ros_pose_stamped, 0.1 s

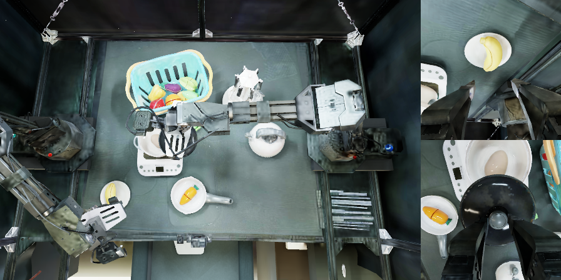R -11 67 161, 2 20 -98, 99 -10 0, 25. L -204 281 105, 33 15 -93, -41 91 0, 50. Camera -197 -25 908, 23 -1 -97, 0 -100 1
right_pose: {position: {x: -0.0114, y: 0.0672, z: 0.1611}, orientation: {x: -0.739, y: -0.666, z: -0.075, w: 0.067}}
right_gripper: {position: 0.0255}
left_pose: {position: {x: -0.2039, y: 0.2810, z: 0.1053}, orientation: {x: -0.206, y: 0.961, z: 0.038, w: 0.182}}
left_gripper: {position: 0.0502}

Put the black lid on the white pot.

right_pose: {position: {x: -0.0046, y: 0.0875, z: 0.1708}, orientation: {x: -0.723, y: -0.680, z: -0.085, w: 0.087}}
right_gripper: {position: 0.0000}
left_pose: {position: {x: -0.2037, y: 0.2811, z: 0.1052}, orientation: {x: -0.207, y: 0.960, z: 0.038, w: 0.183}}
left_gripper: {position: 0.0499}
